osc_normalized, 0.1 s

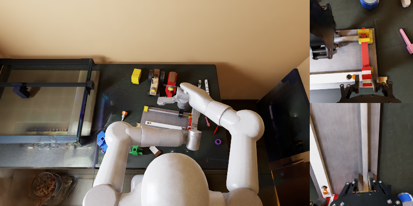R 497 -100 29, -4 0 -100, 98 -17 -3, 20. L 395 -147 43, 47 -8 -88, -18 -98 -1, 25. Camera 36 52 1191, 42 0 -91, 0 -100 0

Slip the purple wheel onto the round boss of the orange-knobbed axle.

[0.011, 0.001, 0.030, 0.001, -0.008, -0.001, 0.45, 0.000, 0.038, 0.045, -0.090, -0.067, -0.037, -0.24]
